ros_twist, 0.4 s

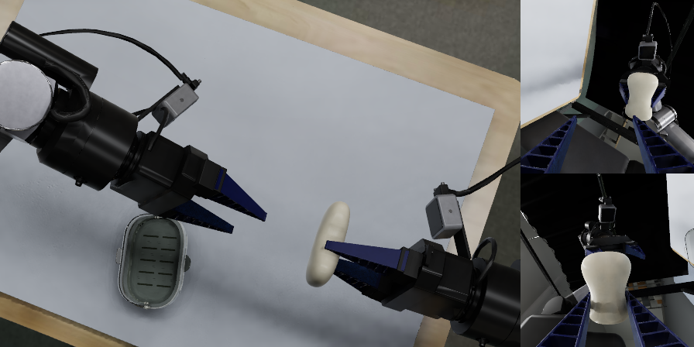R 261 -10 267, 0 99 14, -25 14 -96, 44. L 264 91 242, -1 -89 -45, 25 -44 86, 74. Camera 160 29 1125, 18 7 -98, 36 -93 0

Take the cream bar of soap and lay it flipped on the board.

right_twist: {linear: {x: -0.001, y: 0.023, z: 0.004}, angular: {x: 0.00, y: 0.00, z: 0.00}}
right_gripper: {position: 0.030}
left_twist: {linear: {x: 0.019, y: -0.015, z: 0.036}, angular: {x: -0.39, y: 0.01, z: 0.00}}
left_gripper: {position: 0.079}
